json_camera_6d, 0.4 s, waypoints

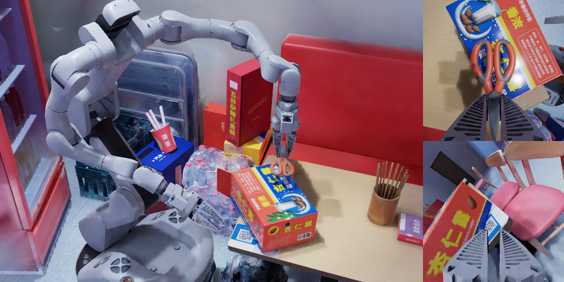R 29 311 1814, 84 54 2, -54 84 4, 23. L 278 52 1906, -1 85 52, -99 -8 11, 26. Base. Camera 1329, 0 -83 -56
{"right": {"position": [0.029, 0.311, 1.814], "rotation": [0.001, 0.042, -0.999, -0.542, 0.839, 0.035], "gripper": 0.023}, "left": {"position": [0.278, 0.052, 1.906], "rotation": [-0.132, 0.515, -0.847, -0.991, -0.078, 0.108], "gripper": 0.026}, "base": [0.000, 0.000, 0.000]}

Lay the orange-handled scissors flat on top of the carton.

{"right": {"position": [0.030, 0.310, 1.814], "rotation": [-0.010, 0.039, -0.999, -0.547, 0.836, 0.038], "gripper": 0.023}, "left": {"position": [0.228, 0.095, 1.862], "rotation": [-0.219, 0.503, -0.836, -0.975, -0.134, 0.175], "gripper": 0.022}, "base": [0.000, 0.000, 0.001]}
